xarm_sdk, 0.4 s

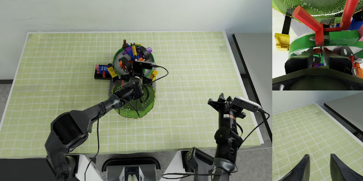R 238 -415 230, 81 -40 -43, -45 -89 -2, 26. L 399 -42 158, 68 -11 -72, 17 98 1, 18. Camera -3 1 868, 41 -4 -91, -4 -100 3
right.set_servo_cartesian([237.9, -414.7, 229.9, -177.5, -64.6, -29.0])
right.set_gripper_position(214)
left.set_servo_cartesian([399.4, -42.4, 157.9, 178.8, 43.9, 169.1])
left.set_gripper_position(151)

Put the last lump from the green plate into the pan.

right.set_servo_cartesian([237.9, -414.8, 229.9, -177.5, -64.5, -29.0])
right.set_gripper_position(223)
left.set_servo_cartesian([401.7, -44.5, 162.5, 179.7, 44.9, 169.2])
left.set_gripper_position(0)
